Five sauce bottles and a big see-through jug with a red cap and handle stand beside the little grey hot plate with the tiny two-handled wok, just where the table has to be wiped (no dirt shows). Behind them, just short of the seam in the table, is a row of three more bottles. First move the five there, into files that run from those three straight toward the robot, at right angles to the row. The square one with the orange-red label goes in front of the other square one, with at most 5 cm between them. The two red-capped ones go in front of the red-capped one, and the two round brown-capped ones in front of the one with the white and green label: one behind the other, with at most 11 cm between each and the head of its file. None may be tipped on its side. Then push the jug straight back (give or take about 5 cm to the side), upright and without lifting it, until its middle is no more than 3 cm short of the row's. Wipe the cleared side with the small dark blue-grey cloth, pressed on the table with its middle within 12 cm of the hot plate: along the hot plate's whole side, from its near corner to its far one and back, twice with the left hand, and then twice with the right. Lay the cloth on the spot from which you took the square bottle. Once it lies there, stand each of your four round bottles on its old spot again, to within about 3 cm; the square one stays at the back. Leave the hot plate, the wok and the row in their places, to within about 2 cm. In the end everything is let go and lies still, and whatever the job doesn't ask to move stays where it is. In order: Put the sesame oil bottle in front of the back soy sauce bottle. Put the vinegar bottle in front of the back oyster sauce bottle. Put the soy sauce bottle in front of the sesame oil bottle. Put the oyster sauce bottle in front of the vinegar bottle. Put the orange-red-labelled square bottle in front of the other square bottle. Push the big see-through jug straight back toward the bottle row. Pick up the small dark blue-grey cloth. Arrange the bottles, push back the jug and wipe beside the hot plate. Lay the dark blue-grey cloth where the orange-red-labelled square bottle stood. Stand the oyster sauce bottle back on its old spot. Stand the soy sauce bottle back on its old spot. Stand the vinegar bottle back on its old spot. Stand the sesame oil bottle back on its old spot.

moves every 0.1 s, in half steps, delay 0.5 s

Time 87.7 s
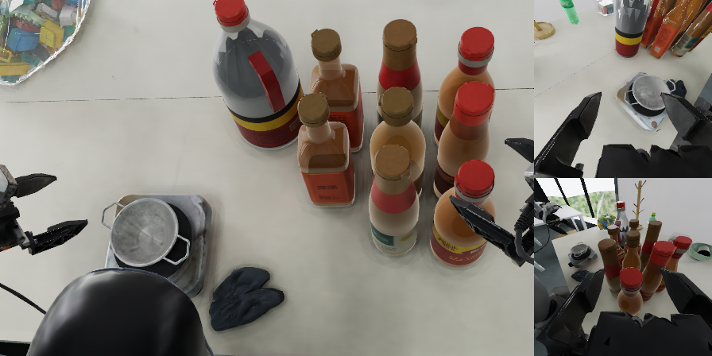C564 R524646316435532569573499569076e538653250 L403668323564557551565494424081e379627257

R494512505502498498460
R494500503504498500460
R496498500502500500460
R498498500502500500467
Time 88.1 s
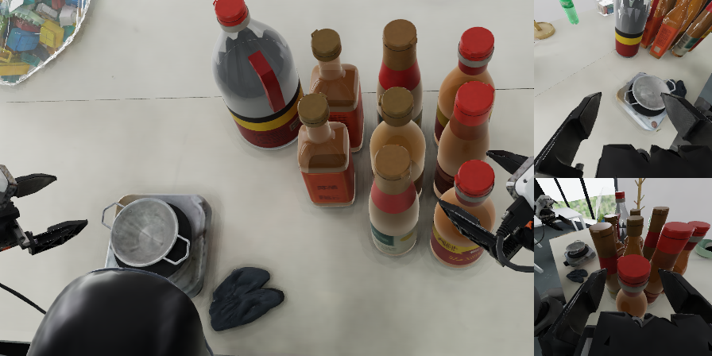C564 R521656318435530570573500568068e536660249 L403668323564557551565494424081e379627257

R498496500502500500467
R498496500502500502467
hold
hold
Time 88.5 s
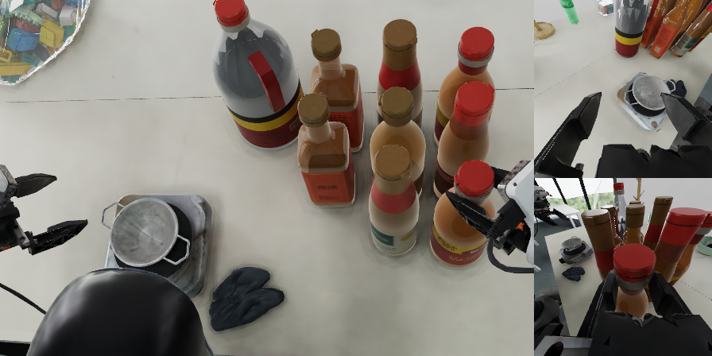C564 R521660319436531570573499568034e535661248 L403668323564557551565494424081e379627257

hold
hold
R500480500
R500462498
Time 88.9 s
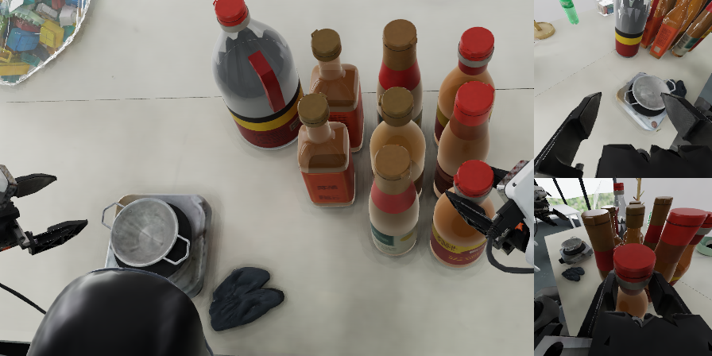C564 R521660319436531570574499568034e535661248 L403668323564557551565494424081e379627257

R494446485502494500490
R489436471504490500490
R469454443504480500490
R453474423504472500490
R426486420504462500490
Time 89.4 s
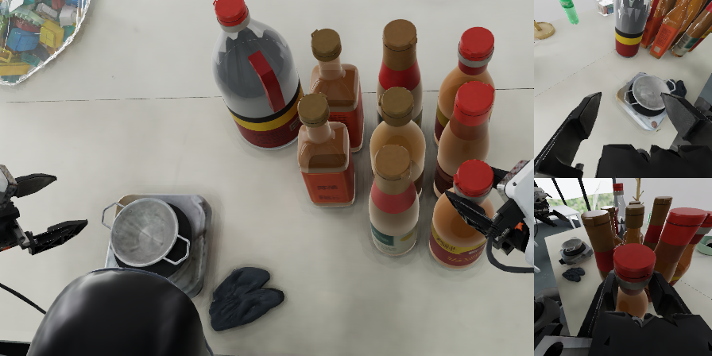C564 R521660319436531570574500567034e535661248 L403668323564557551565494424081e379627257

R409486430506456497490
R392488450506452499490e501492494
R383496465502452500490e505484509
R379498482500454502490
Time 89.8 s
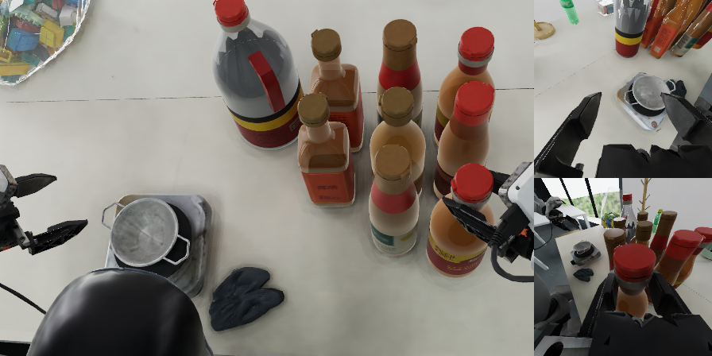C564 R518652313431531565569501572034e536657246 L403668323564557551565494424081e379627257

R380498490500456502490
R392504492498464504490
R403508495496472504490
R429522496496482504490
